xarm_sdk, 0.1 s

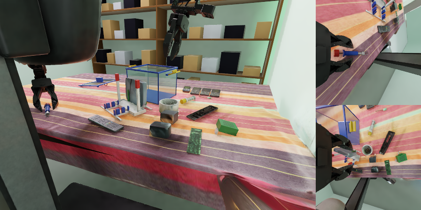R 329 -240 249, -26 22 -94, -94 15 29, 58. L 151 296 10, -47 -55 -69, -76 65 0, 40. Camera -361 -415 321, 88 28 -38, 31 -95 0
right.set_servo_cartesian([329.1, -240.3, 249.0, 162.6, 9.6, -101.9])
right.set_gripper_position(532)
left.set_servo_cartesian([150.7, 295.6, 10.0, -179.9, -46.2, -130.6])
left.set_gripper_position(366)

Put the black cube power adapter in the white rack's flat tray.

right.set_servo_cartesian([329.0, -240.5, 249.0, 162.6, 9.5, -102.0])
right.set_gripper_position(541)
left.set_servo_cartesian([152.1, 296.2, 15.5, -180.0, -46.2, -130.6])
left.set_gripper_position(367)
